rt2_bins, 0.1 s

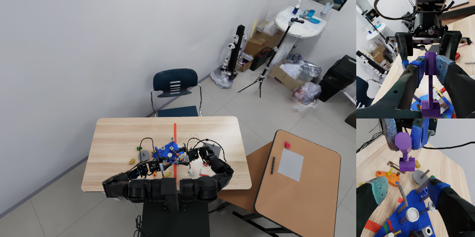R 245 -2 194, -14 97 -19, 83 22 52, 45. L 219 4 231, 29 -96 -4, -83 -23 -51, 12. Camera -172 -30 1359, 53 0 -85, -1 -100 -1

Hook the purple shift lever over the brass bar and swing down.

0 126 132 127 128 130 129 154 128 128 128 128 128 128 255
